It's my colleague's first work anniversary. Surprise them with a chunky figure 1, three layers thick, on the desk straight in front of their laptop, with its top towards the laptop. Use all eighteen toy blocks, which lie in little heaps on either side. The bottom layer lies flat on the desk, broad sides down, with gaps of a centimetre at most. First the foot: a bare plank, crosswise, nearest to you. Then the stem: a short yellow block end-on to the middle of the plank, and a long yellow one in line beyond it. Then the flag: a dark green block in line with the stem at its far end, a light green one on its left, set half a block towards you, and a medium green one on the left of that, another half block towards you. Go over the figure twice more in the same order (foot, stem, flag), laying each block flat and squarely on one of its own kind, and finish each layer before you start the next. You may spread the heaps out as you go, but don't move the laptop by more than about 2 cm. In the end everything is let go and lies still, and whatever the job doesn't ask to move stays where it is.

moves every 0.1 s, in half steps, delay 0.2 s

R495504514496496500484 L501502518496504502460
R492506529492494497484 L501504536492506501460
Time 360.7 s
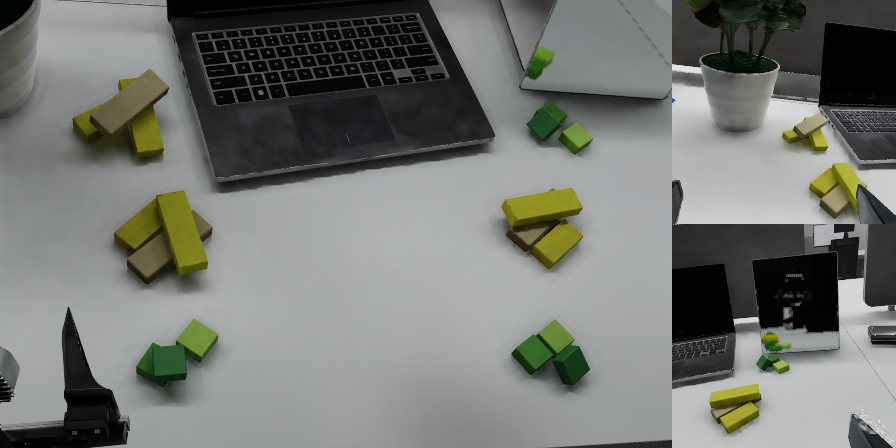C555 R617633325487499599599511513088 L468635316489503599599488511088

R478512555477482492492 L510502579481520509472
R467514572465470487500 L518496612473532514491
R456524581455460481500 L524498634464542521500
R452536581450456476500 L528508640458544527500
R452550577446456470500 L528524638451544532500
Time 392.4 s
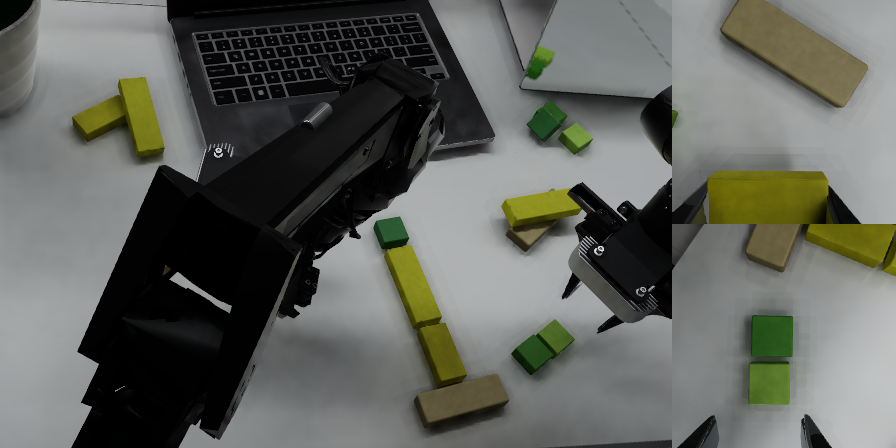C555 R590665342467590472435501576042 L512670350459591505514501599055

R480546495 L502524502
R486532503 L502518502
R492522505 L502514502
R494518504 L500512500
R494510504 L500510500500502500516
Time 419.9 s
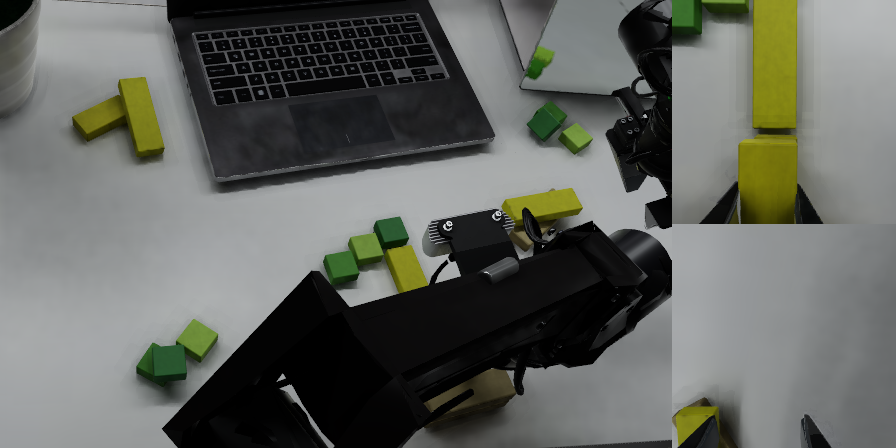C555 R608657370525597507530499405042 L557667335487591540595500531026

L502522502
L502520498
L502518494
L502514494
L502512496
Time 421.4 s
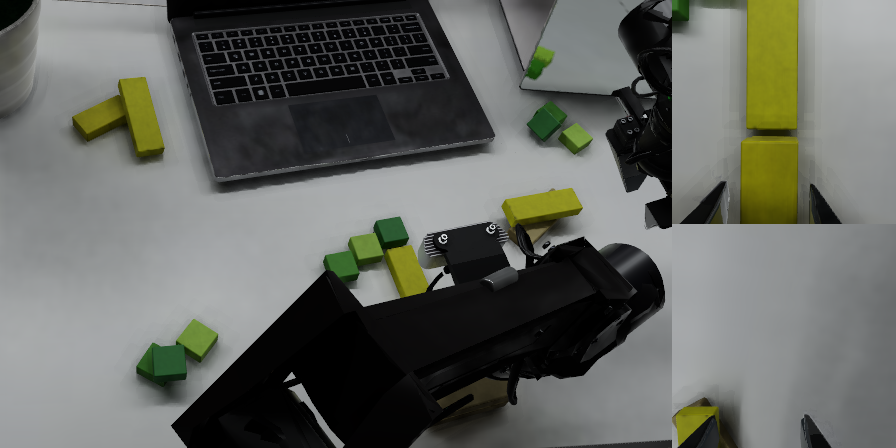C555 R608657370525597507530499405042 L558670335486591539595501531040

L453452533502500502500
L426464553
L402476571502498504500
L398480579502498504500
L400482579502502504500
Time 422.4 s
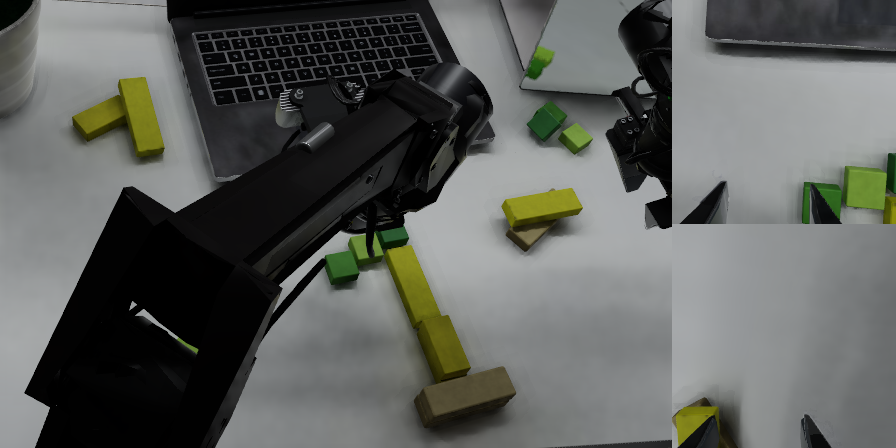C555 R608657370525597507530499405042 L519659363478590539593506537041

L402496581502504504500
L400502579500502504500
L408504575502502504500
L415506570
L444512548
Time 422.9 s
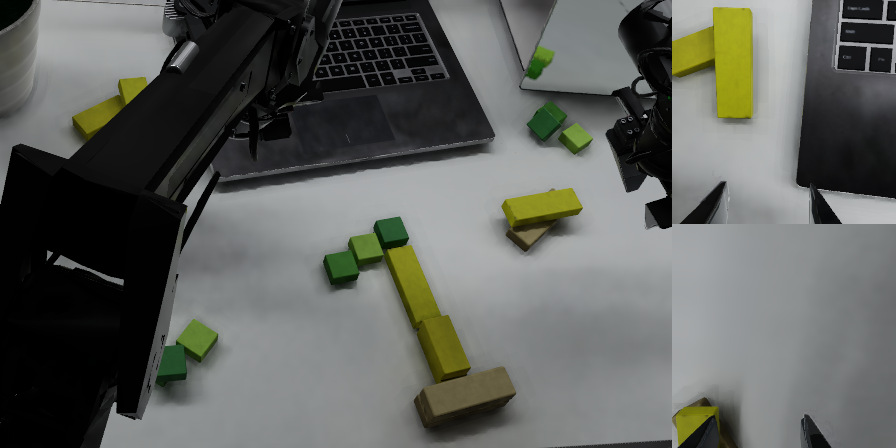C555 R608657370525597507530499405042 L493658382474588540592509539041

L468512530500504500500
L493506516
L503500510
L503496508
L504496506
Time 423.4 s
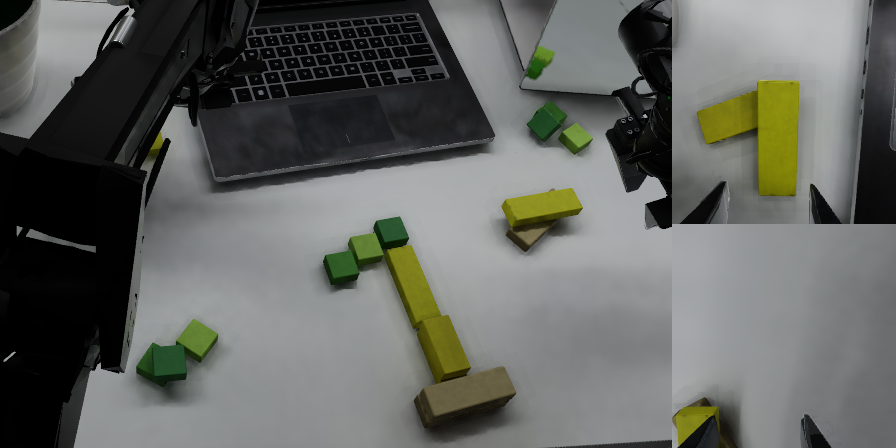C555 R608657370525597507530499405042 L485661388473588539592511538041

L502498504
L502498504
L502498504
hold
hold
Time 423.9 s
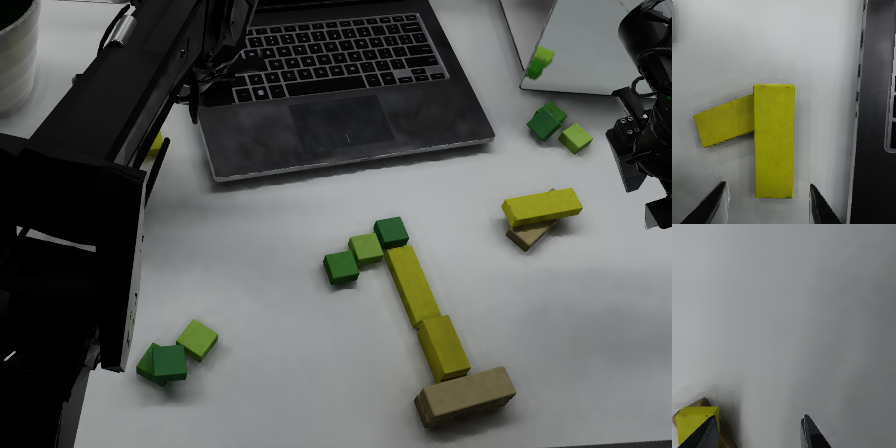C555 R608657370525597507530499405042 L485660389474588540592510537041

hold
L497510508
L493520514
L489540519
L486554523
L489548519
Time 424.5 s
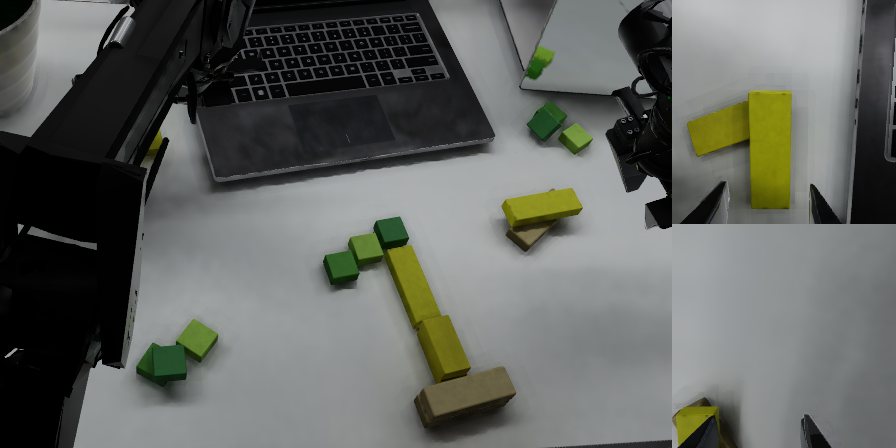C555 R608657370525597507530499405042 L484664391475588540592510537041

L493536510
L498522506
L500518506
L500512502
L500508498
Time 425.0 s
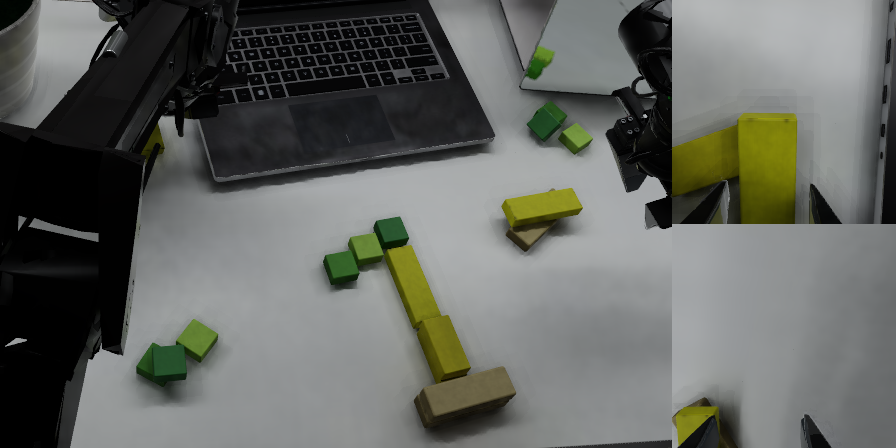C555 R608657370525597507530499405042 L482672394475588540592509537041

L500504498498500502475
L500504498498500502475
L500502498498500502486
L500502496498500502490
L500502498500500502490
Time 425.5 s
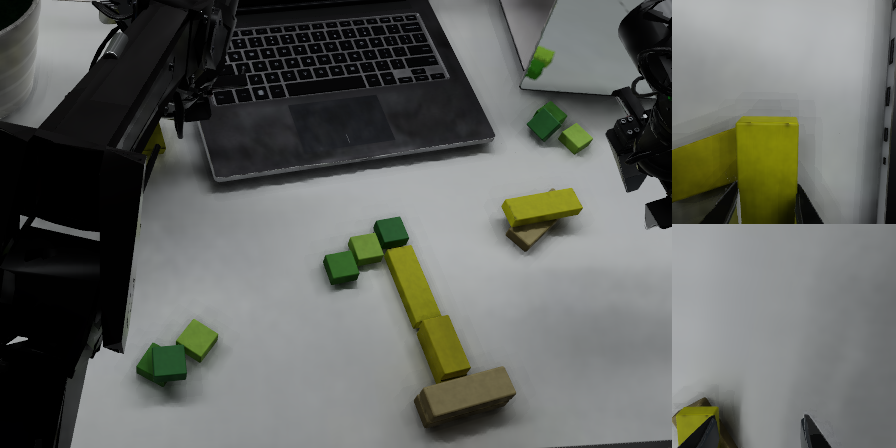C555 R608657370525597507530499405042 L482672394475588540592510537027

L500502498500500502489
L500484498
L500468496
L511448491498500498490
L523434486
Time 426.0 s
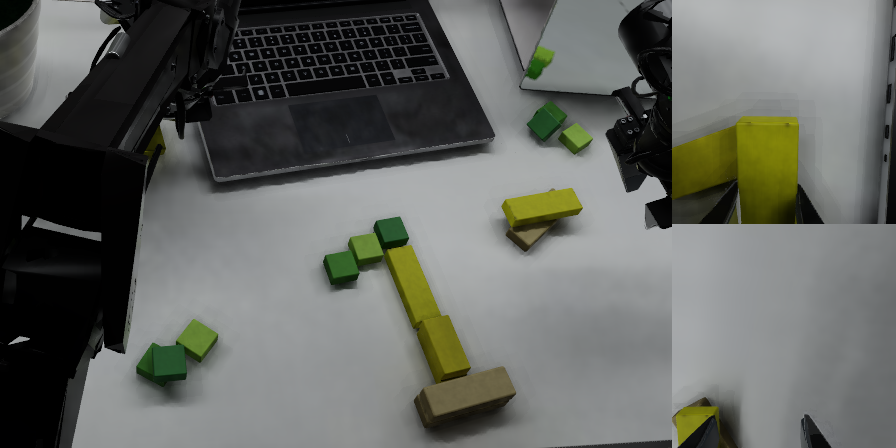C555 R608657370525597507530499405042 L482671393474588539592511537027

L563438465498500494490
L594450445497500492490
L615464434495502490490
L616472430493500489490
L610480430491498489490
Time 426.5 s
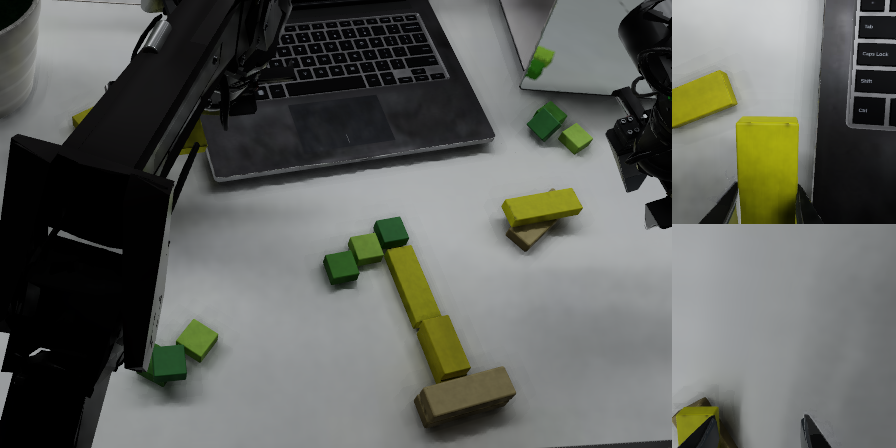C555 R608657370525597507530499405042 L499660385478590537594509534027

L612484428491498489490
L614486428493498487490
L616490428493498487490
L614498430493498487490
L614506430491498489490
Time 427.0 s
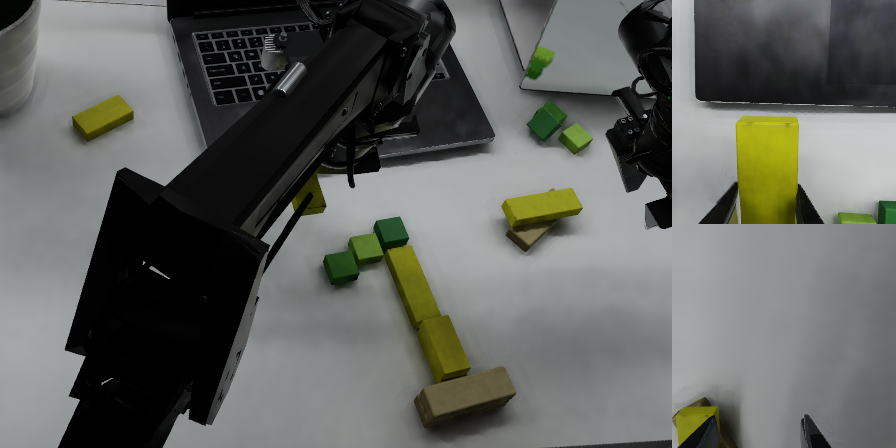C555 R608657370525597507530499405042 L527658368485594530595505532027

L605522434489498491490
L597528437491498491490
L561530460492498493490
L532528478496496496490
L508514497
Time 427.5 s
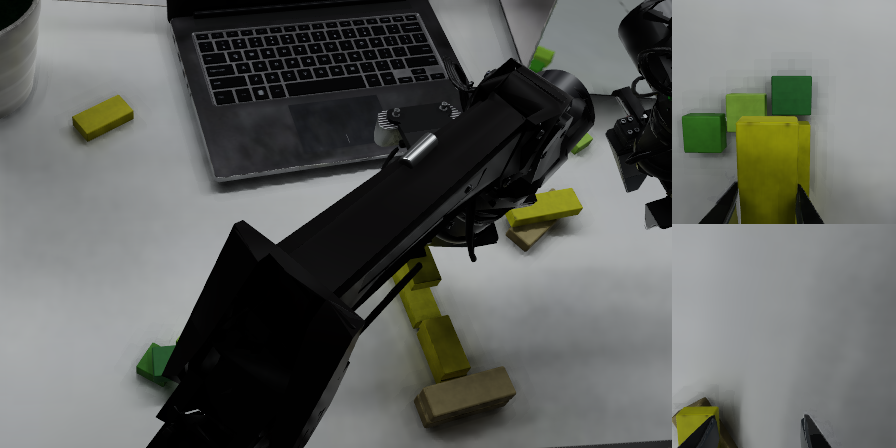C555 R608657370525597507530499405042 L551663353491597525596501529027

L502504502
hold
hold
L498508506
L497520510
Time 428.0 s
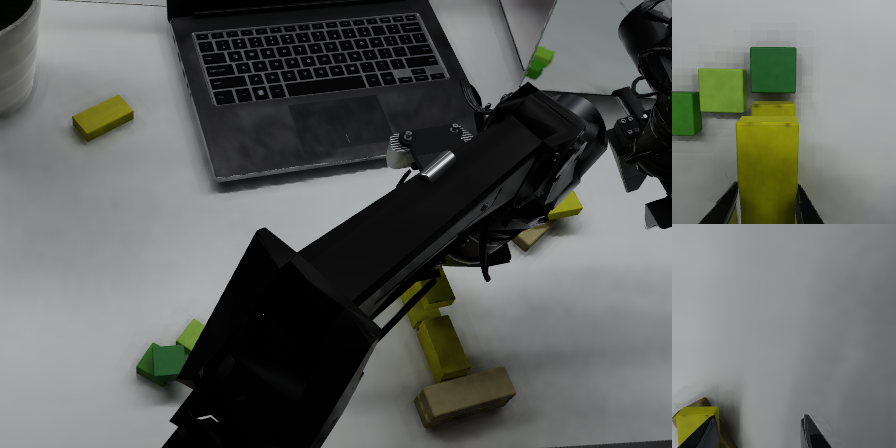C555 R608657370525597507530499405042 L552665352491597524595501531027

L495528508
L498528504
L500520502
L502512502
L502508498
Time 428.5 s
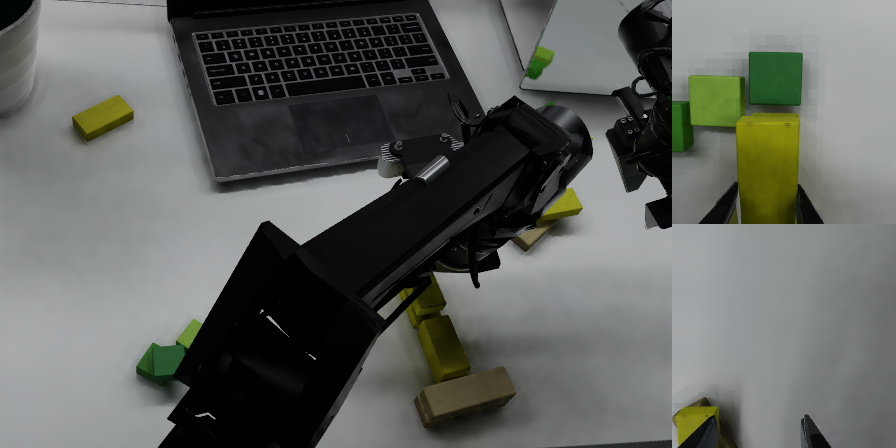C555 R608657370525597507530499405042 L551670353491597524595501532027

L502506494
L502502494
L502500496
L502500496498502498515
L502500494498502498515
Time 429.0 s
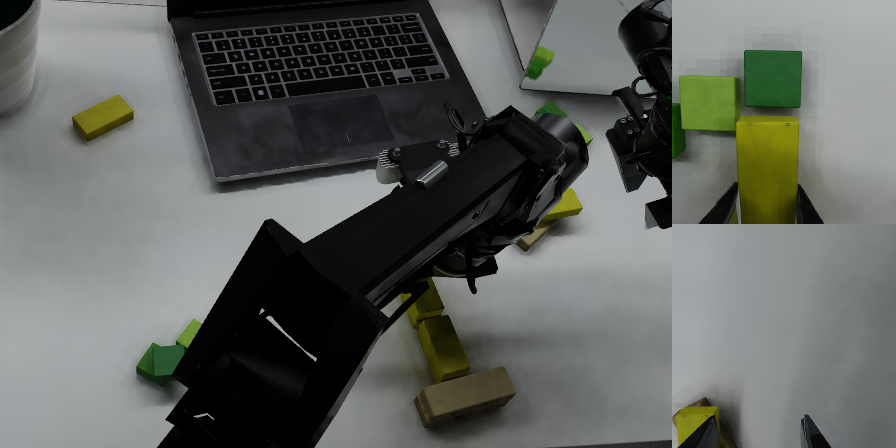C555 R608657370525597507530499405042 L552671353491597524595500532029

L502498496498500498511
L502494498
L502494498
L500496498
L500496498
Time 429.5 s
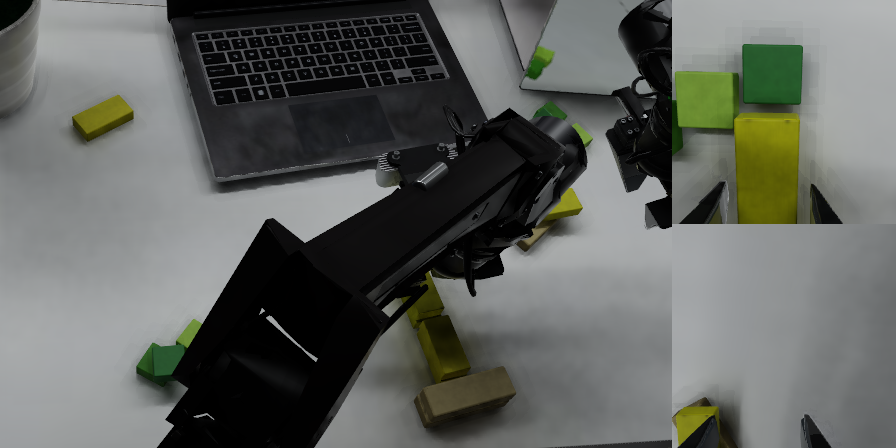C555 R608657370525597507530499405042 L552672353492597524595500532041

hold
hold
L498484498
L500470500
R488498501 L498438500502502500500
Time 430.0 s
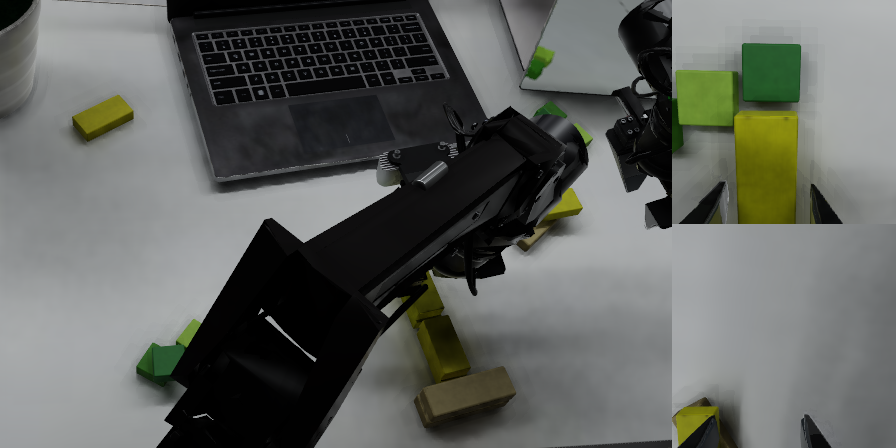C555 R608657370525597507530499405042 L552670353492597523595500532041

R476498502 L492418495
R443498506 L454422476504518504500
R419502506 L419434462506536506500
R407508505 L399454462512548503500
R410514501 L394472468516554499500
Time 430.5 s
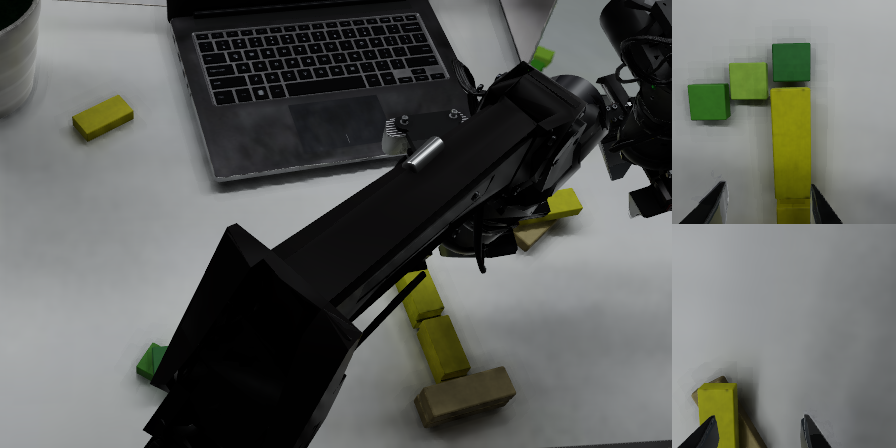C555 R598655373524597509531502405042 L544654347493597525598501521041

R442522498496504498500 L392492464516558499500
R472528494494504498500 L395500462516562499500
R494518500 L397514462516562497500
R502510500 L396522464516562497500
R502506496 L412540469514556497500
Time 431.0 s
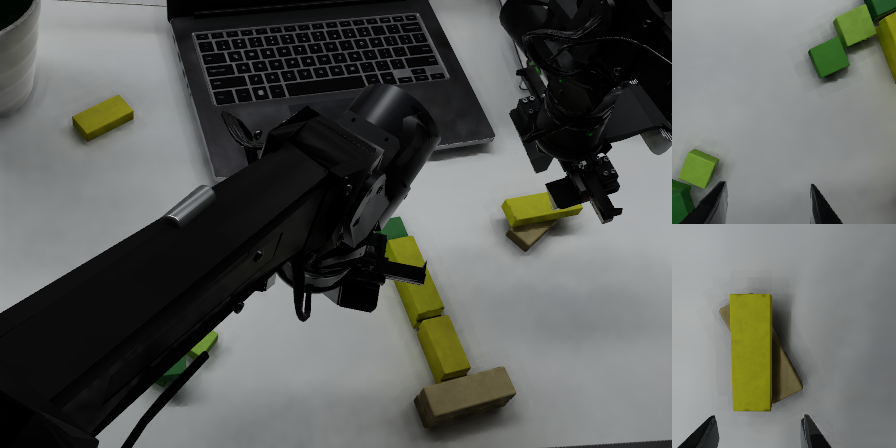C555 R584658374524597508531501405042 L515651335508594533598499479041

R502506496 L428554475514550497500
R502506498 L463550489510534497500
R502504498 L488536503508518497500
R502504498 L503516510506508496500
R500506498 L503506508
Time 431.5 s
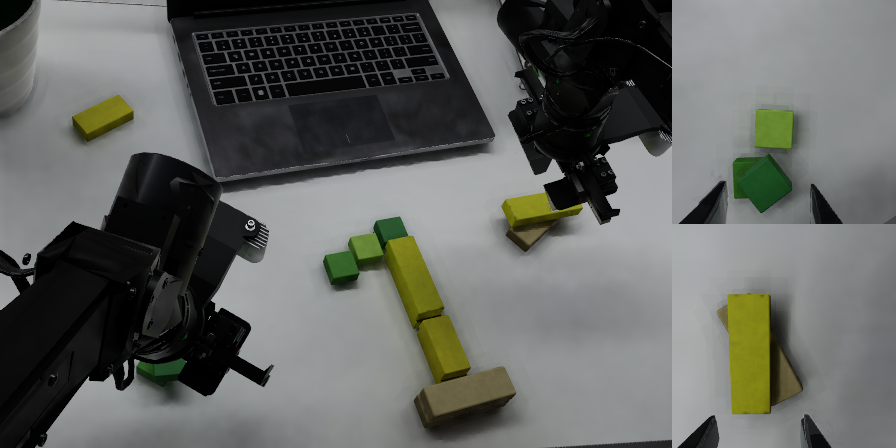C555 R584659373525597508530500405042 L499662328520591535587500451041

L503502508
L504504506
L504504506
L504504506
L502502504
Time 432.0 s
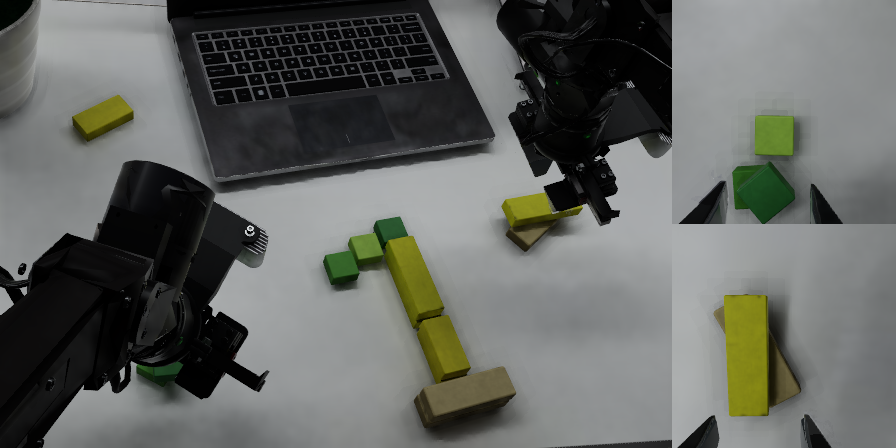C555 R584659373525597507530499405042 L499662328521591536587500450041

hold
hold
hold
R505510508
R511518515
R518538523
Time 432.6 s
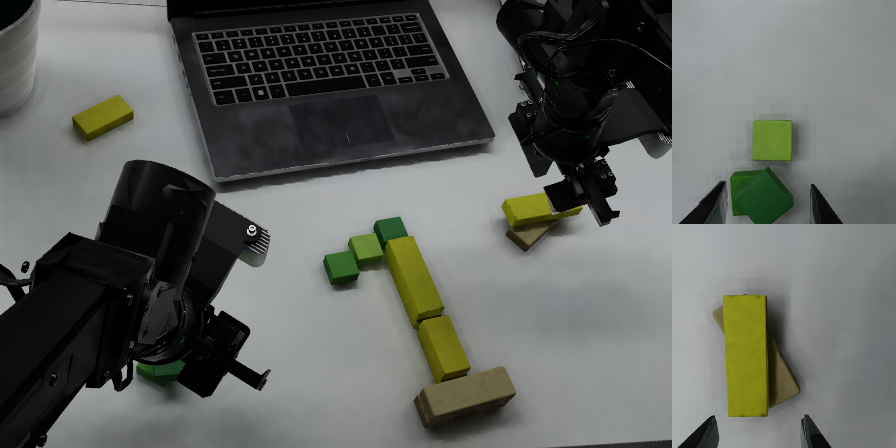C555 R584660373525597507530499405042 L499663329521591536587500450041

R524552530
R514550523
R505536512
R498522506
R498512504
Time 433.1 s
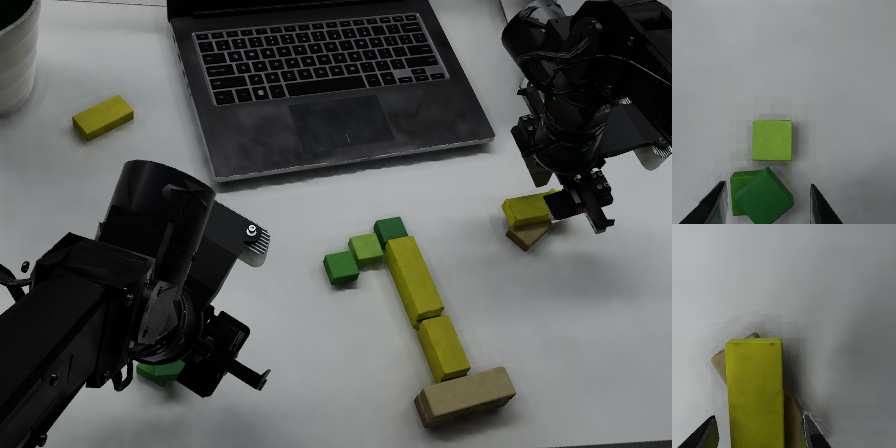C555 R589671377526597505528498404042 L499663329521591536587500450041

R498500504
R496492504
R498488504504498502474
R498488504504498502474
R496488504504498502484
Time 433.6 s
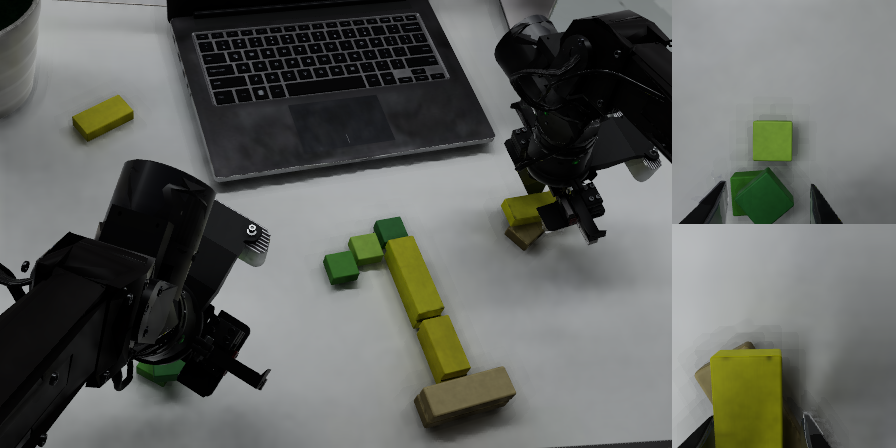C555 R589674377526597505529498404034 L499663329521591536587500450041

R498488502502498502485
R498490502502498502485
R498494502
R498482500
R498468498
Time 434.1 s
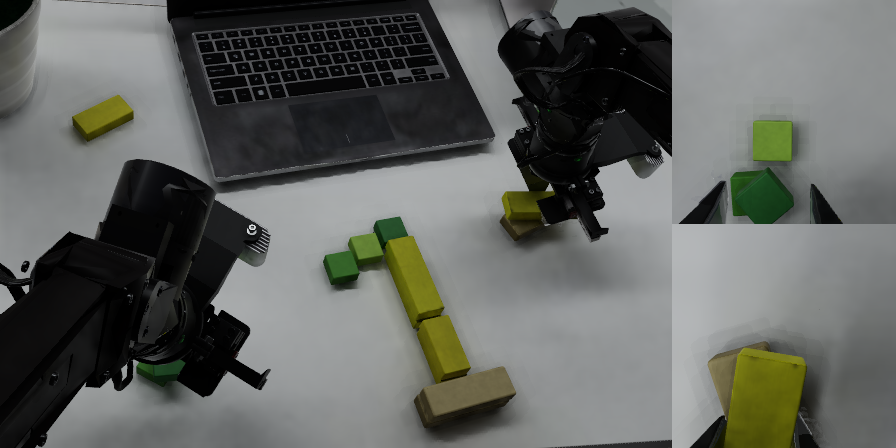C555 R589672378524597507530500405032 L499663329521591536587500450041

R505460490500490498490
R509462483498480498490
R516474471500456498490
R521484465502438498490
R520494467504426500490
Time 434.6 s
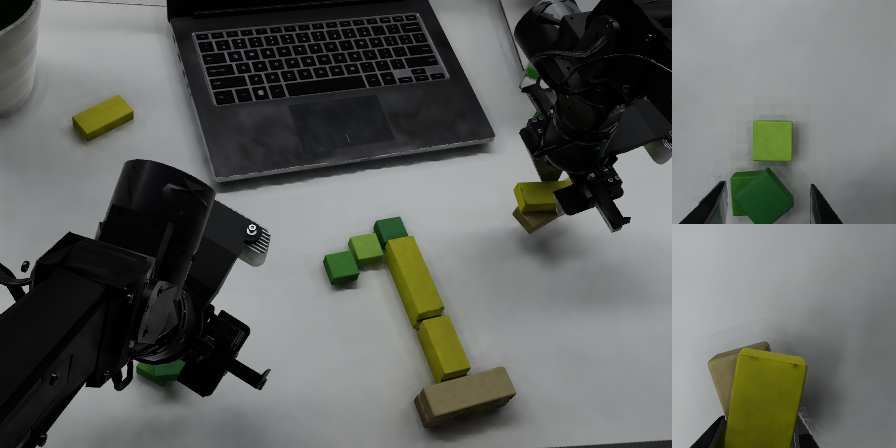C555 R591665374524597509542498409032 L499663329521591536587500450041

R518500469504420500490
R522506468504418500490
R521508465504418500490
R518514469504422500490
R514518471504426500490
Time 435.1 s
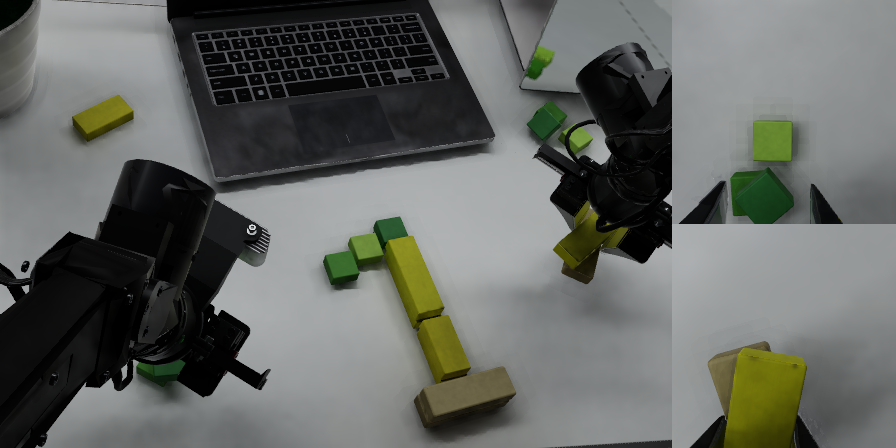C555 R597664362513597520586499449032 L499663329521591536587500450041

R509522483504446500490
R502522494504464500490
R498514502504482502490
R496504504502494502490
R498500506
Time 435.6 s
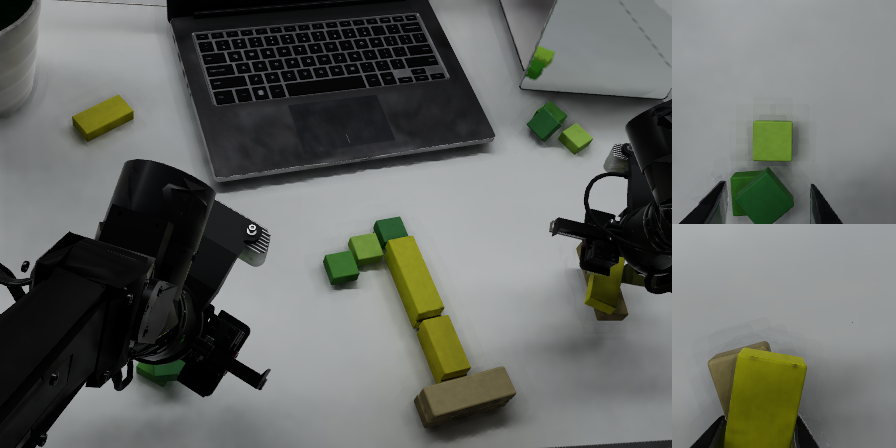C555 R600669356504597525599500485032 L499663329521591536587500450041

R498500506
R498500506
R498500506
R498502504
hold
hold
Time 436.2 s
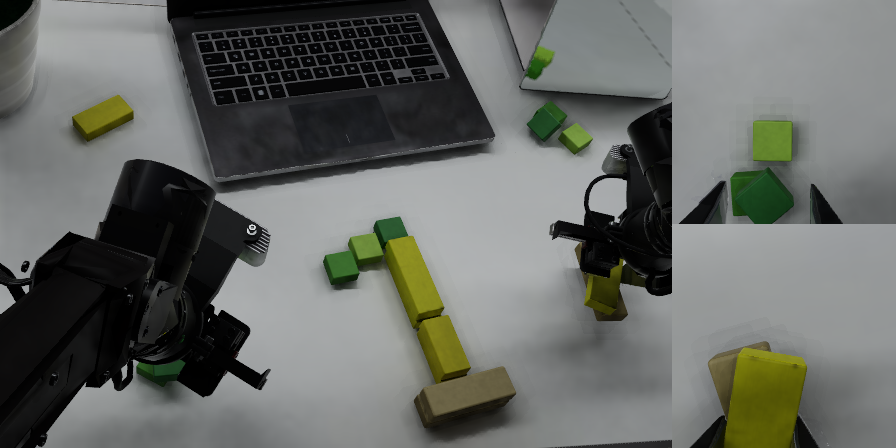C555 R600668357503597525599501485032 L499663329521591536587500450041

hold
hold
R500516502
R502530506
R502534504
R500528500
